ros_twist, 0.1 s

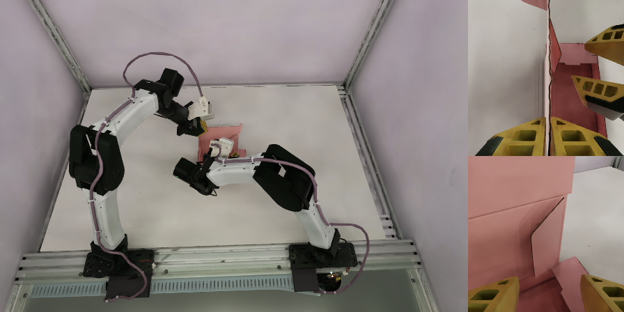R 333 -27 103, 85 -39 -34, -42 -91 -1, 43. L 381 49 167, 1 -65 -76, -100 -2 0, 1. Camera -179 -23 900, 53 -3 -85, -4 -100 1

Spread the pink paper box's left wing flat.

right_twist: {linear: {x: 0.035, y: -0.009, z: 0.010}, angular: {x: 0.07, y: 0.03, z: 0.03}}
right_gripper: {position: 0.044}
left_twist: {linear: {x: 0.000, y: 0.000, z: 0.000}, angular: {x: 0.00, y: 0.00, z: 0.00}}
left_gripper: {position: 0.000}
